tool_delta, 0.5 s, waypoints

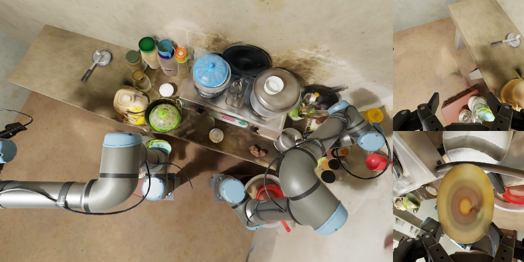R 536 975 133, -74 65 -17, 52 39 -76, 86. L -774 793 165, -18 92 35, 71 -13 69, 88. Camera 1192, 0 97 23, 100 0 0

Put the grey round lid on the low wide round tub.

R539541511457546470480 L500500500
